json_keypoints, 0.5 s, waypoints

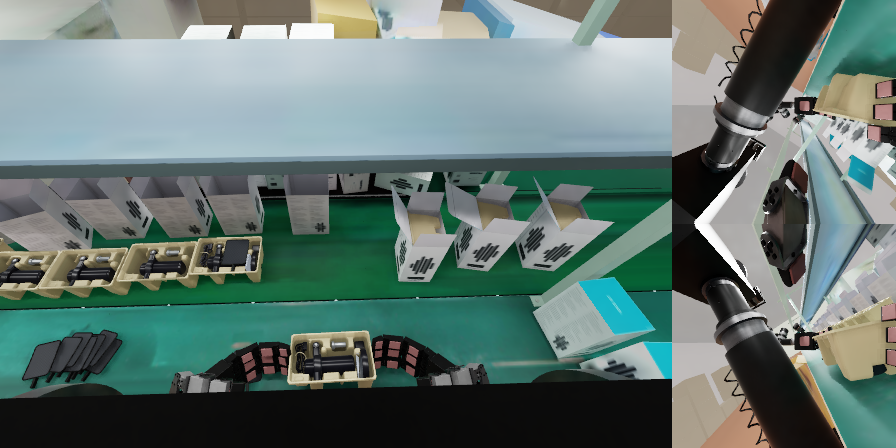R 232 -176 190, 61 57 54, -3 71 -71, 117, tips -38 84 166, 69 205 222, 72 229 194, 69 252 165. L 230 174 190, 59 -55 59, -2 72 69, 117, tips -33 -92 163, 52 -215 209, 54 -233 177, 54 -256 148. Base. Camera 114 -1 938, 61 -2 -79, -3 -100 1
{"right": {"points": [158.0, -245.1, 124.5, 233.7, -224.8, 238.3, 229.6, -128.1, 141.2], "thumb": [-38.5, 84.3, 166.0], "index": [69.4, 205.2, 222.0], "middle": [72.3, 229.2, 193.8], "ring": [69.2, 251.5, 164.6]}, "left": {"points": [159.6, 240.4, 119.4, 228.6, 223.7, 237.9, 231.8, 124.9, 142.8], "thumb": [-32.7, -92.3, 162.8], "index": [52.3, -214.6, 209.1], "middle": [54.3, -233.4, 177.0], "ring": [53.6, -256.3, 148.5]}, "base": [0.0, 0.0, 0.000]}

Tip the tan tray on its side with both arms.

{"right": {"points": [171.3, -245.3, 141.9, 256.6, -224.3, 248.6, 243.3, -127.9, 152.2], "thumb": [-38.1, 84.7, 165.6], "index": [68.8, 205.1, 221.9], "middle": [72.6, 229.2, 193.8], "ring": [70.2, 251.5, 164.5]}, "left": {"points": [171.9, 241.5, 133.8, 250.1, 224.3, 246.5, 245.5, 125.7, 151.1], "thumb": [-32.2, -92.4, 163.0], "ring": [54.3, -256.8, 148.7]}, "base": [0.2, 0.0, -0.001]}
